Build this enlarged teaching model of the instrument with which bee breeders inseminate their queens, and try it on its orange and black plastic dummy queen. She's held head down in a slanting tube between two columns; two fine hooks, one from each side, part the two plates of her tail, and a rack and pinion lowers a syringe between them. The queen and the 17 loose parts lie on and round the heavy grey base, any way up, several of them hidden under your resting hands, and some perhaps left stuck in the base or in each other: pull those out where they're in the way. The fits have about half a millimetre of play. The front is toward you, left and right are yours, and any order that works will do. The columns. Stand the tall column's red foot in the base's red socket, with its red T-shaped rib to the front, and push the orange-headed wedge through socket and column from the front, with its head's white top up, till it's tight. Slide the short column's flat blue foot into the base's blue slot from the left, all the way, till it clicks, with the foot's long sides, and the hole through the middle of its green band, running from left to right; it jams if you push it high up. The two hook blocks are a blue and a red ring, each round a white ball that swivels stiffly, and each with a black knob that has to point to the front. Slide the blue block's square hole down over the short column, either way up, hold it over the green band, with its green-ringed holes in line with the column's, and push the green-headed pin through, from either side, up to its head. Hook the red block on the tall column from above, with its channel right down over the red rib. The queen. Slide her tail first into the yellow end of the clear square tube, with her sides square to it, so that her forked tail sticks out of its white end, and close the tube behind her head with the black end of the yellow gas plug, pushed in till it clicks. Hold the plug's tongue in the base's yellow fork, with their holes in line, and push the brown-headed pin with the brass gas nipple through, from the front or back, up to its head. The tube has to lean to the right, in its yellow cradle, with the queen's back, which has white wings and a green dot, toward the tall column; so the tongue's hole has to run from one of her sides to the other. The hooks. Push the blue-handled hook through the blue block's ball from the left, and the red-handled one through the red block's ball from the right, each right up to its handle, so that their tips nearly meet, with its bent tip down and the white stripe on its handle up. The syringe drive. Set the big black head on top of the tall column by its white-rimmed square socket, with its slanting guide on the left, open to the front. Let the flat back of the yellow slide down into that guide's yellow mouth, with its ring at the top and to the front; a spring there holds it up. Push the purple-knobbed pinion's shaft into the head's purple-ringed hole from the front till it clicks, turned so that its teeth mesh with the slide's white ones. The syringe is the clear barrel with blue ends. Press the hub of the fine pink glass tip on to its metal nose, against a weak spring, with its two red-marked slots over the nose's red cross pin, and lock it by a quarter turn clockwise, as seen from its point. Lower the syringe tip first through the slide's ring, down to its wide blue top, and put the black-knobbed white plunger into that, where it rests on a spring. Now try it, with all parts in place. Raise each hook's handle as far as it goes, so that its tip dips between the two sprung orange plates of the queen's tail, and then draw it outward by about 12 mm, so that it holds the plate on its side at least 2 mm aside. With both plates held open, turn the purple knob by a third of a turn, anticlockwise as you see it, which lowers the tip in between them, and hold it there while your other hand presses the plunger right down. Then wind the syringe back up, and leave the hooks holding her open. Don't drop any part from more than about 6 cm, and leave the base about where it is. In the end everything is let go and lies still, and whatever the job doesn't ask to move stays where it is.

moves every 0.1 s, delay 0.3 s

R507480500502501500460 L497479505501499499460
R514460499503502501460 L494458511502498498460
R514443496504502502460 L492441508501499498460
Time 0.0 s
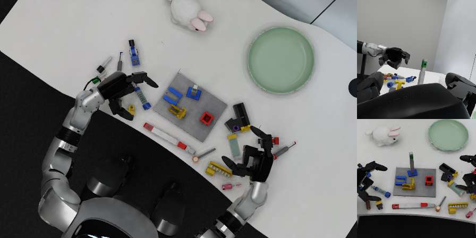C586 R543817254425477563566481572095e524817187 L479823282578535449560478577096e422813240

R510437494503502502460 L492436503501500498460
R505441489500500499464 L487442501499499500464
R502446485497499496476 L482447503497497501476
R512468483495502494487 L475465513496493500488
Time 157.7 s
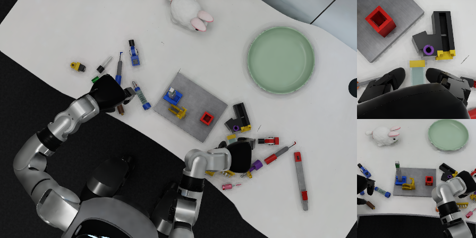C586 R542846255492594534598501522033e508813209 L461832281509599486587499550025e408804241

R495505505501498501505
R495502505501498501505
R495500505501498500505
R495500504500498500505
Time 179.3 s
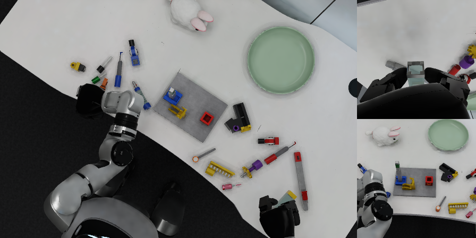C586 R574833210536587535430500572024e541786160 L443844286501600498408502538025e463799247

hold
hold
hold
L499501500
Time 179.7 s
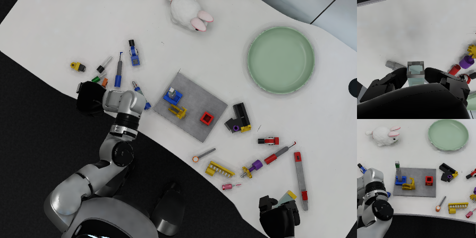C586 R574833210536587535430500572024e541786160 L444843287500600500408500540025e463799247

L499502500500499500500
L499507499
L501511499
L501511501
L502511501
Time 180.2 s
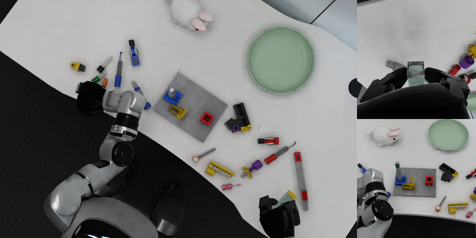C586 R574833210536587535430500572024e541786160 L443844287498600499408499540025e463799247

L502509501
L503509500
L502509501e500494504
L502509501e500494505
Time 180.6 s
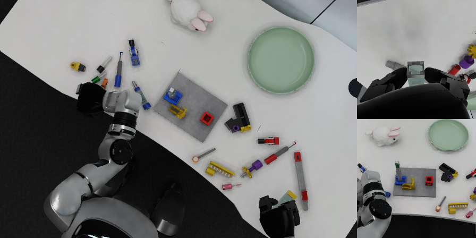C586 R574833210536587535430500572024e541786160 L443847287498600500408498539025e463799248

L501506501
L500504500
L501502500
L501502500
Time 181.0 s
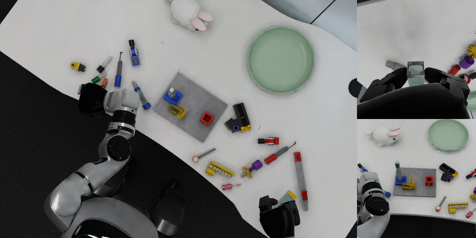C586 R574833210536587535430500572024e541786160 L443850287499600500408499539025e463798249

L501502500
L501502500
L501502500
hold
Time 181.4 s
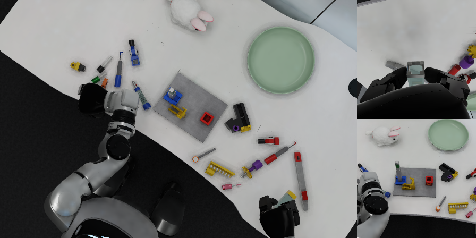C586 R574833210536587535430500572024e541786160 L443850287498600500408499539025e463797249

L501502499
L501502499
hold
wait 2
L500502499500500500476
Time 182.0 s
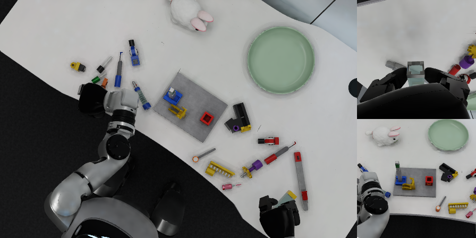C586 R574833210536587535430500572024e541786160 L443850287499600500408499539025e463797249

L501502500499500500476
L501501499499500500485
L502501498499500499485
L501500499500500499486
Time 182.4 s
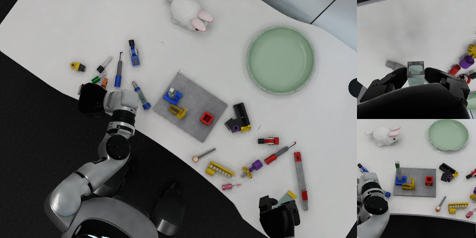C586 R574833210536587535430500572024e541786160 L443850287498600500408498539018e463798249

hold
hold
hold
hold
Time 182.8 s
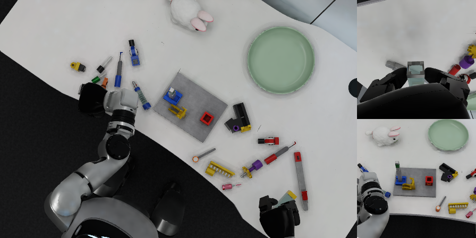C586 R574833210536587535430500572024e541786160 L443850287499600501408499539018e463797249

L500492499
L500483499
L485476506503496503490
L468471516508492508490
L450474524513489507490
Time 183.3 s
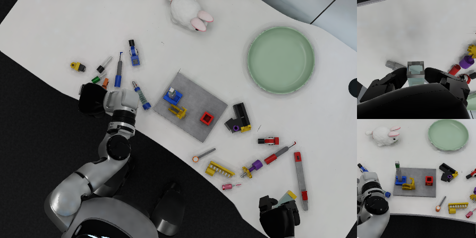C586 R574833210536587535430500572024e541786160 L445849286503600498408504540018e463798249

L439477527516487506490
L429479531521491507490
L428481533524495506490
L428475534526503508490
